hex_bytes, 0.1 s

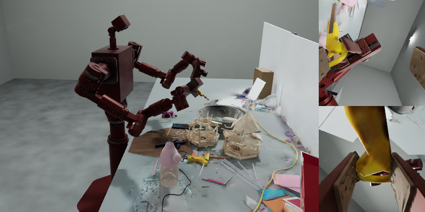R 203 480 1626, 43 18 88, -72 67 21, 27. L 234 430 1692, -1 8 -100, 30 -95 -8, 74. Base. Head 1 55. Camera 868, 0 34 94, 100 0 0

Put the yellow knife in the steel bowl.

71C78885384273278AB8A800800800800800800000800800800800800
